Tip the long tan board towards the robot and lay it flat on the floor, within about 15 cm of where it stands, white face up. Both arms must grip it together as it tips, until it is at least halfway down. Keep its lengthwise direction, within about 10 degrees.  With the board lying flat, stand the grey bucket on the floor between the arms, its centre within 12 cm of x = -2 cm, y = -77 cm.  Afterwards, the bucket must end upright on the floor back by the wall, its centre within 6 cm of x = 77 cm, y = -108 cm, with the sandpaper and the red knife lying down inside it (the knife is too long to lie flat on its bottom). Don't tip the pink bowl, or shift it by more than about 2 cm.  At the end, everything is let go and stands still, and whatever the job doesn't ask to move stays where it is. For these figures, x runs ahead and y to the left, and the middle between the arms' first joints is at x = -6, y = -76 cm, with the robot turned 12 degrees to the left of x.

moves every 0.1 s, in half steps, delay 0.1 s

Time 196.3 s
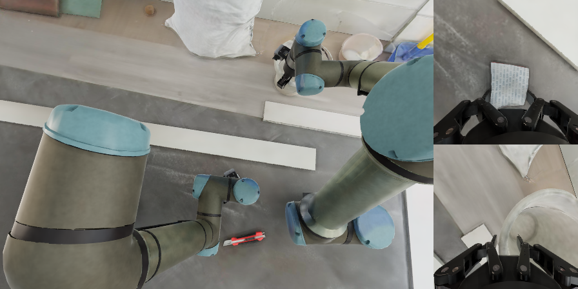C576 R578695370513598514566481573052 L522725251500600500587500549087

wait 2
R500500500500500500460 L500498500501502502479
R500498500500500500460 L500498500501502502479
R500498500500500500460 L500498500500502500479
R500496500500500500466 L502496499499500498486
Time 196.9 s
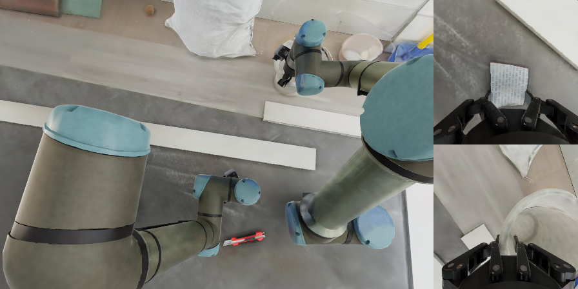C576 R578695370513598514566481573027 L522725251500600500588500548079

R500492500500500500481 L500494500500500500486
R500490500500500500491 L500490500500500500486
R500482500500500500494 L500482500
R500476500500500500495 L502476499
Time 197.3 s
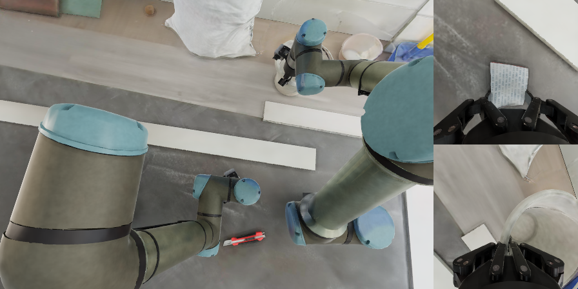C576 R578694370513598514566481573006 L522723251500600500588500548079

R498468501498500504495 L500470500
R499464503495500508495 L498470501
R499462503492500510495 L500466500
R500462504490500511495 L500468500
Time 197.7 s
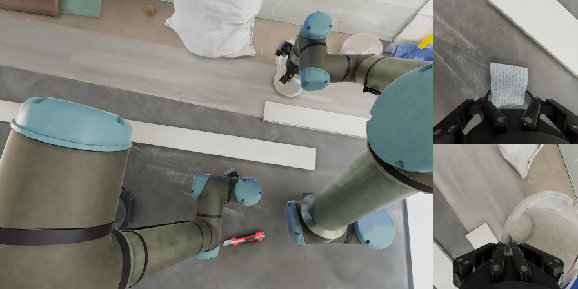C576 R578690369510599511567485573006 L523719251500600500588500548079

R500462504489500509495 L500468500
R500462504492500510495 L500468500
R499462503492500510495 L500466500
R499462503492500510495 L500466500
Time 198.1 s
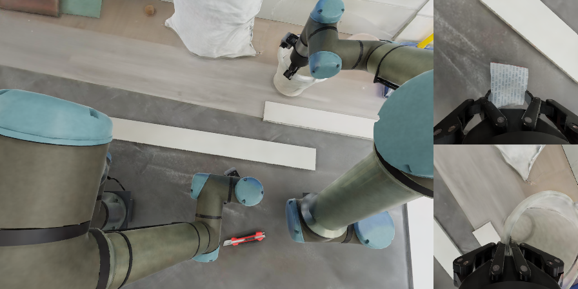C576 R578683369503600503567496574006 L522712251500600500588500548079

R499462503489500509495 L502468499
R499462503491500508495 L502468499
R499462503492500510495 L502468499
R499462503492500510495 L500466500
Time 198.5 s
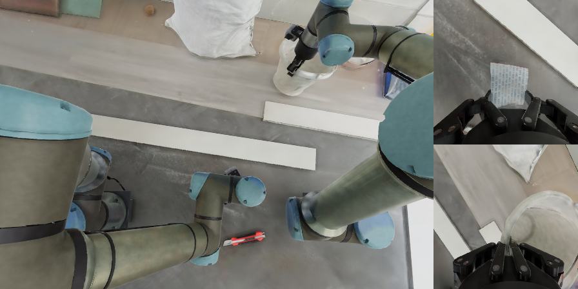C576 R578678369498600497567504574006 L522707251500600500588500548079

R501462502490500511495 L500466500
R499462503490500511495 L500466500
R500462500490500511495 L502468499
R498462501492500510495 L502468499
